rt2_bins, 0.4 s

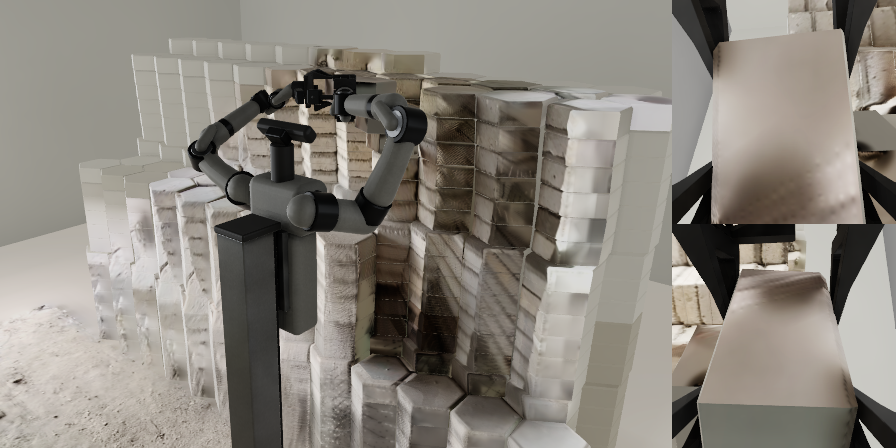R 441 142 1470, 76 65 -2, 1 1 100, 74. L 466 203 1470, 45 -89 3, 9 1 -100, 76. Base. Camera -1028 -1085 1740, 71 61 -34, 65 -76 0

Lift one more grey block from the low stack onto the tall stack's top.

0 128 128 128 128 128 128 163 128 128 128 128 128 128 165 143 131 128
